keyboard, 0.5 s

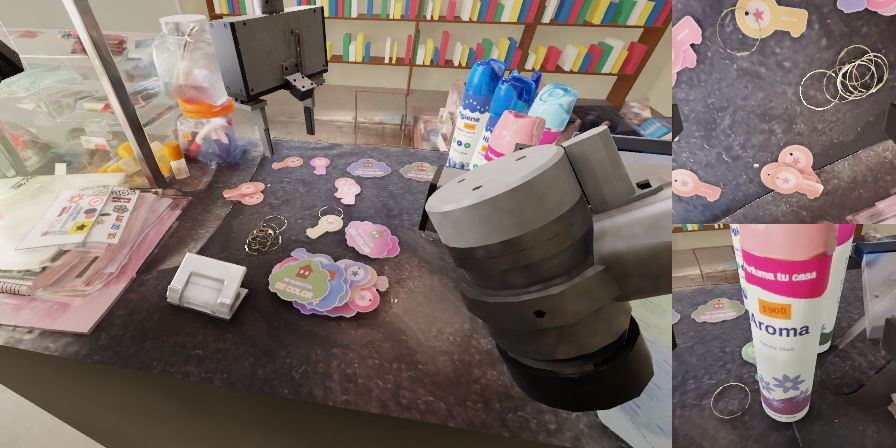R 203 218 323, 37 31 88, 92 0 -39, 82. L -71 226 462, 7 100 -5, -64 0 -77, 82. Base. Head 9 41. Camera 394, 0 66 75, 100 0 0

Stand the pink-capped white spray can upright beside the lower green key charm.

esc
